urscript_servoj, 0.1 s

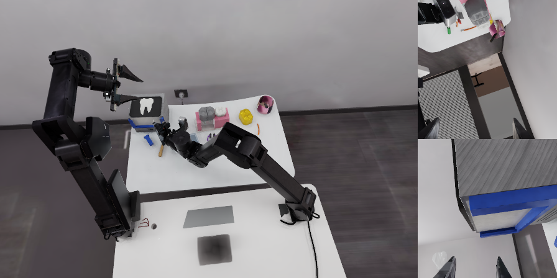R joints 57 144 79 60 14 95, 378 196 126, 73 67 -11, -14 -1 -99, 32. L joints 8 117 119 -91 58 -64, 406 208 332, 9 -84 -53, 93 -11 34, 56. Camera -115 12 931, 46 -3 -89, -10 -100 -2
servoj([1.0005, 2.5171, 1.3801, 1.0453, 0.2426, 1.6512]) # right
rq_move(162) # right
servoj([0.1452, 2.0350, 2.0747, -1.5946, 1.0081, -1.1245]) # left
rq_move(92) # left

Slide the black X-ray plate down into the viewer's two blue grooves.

servoj([0.9999, 2.5097, 1.3798, 1.0526, 0.2438, 1.6457]) # right
servoj([0.1490, 2.0264, 2.0522, -1.5911, 1.0300, -1.1309]) # left
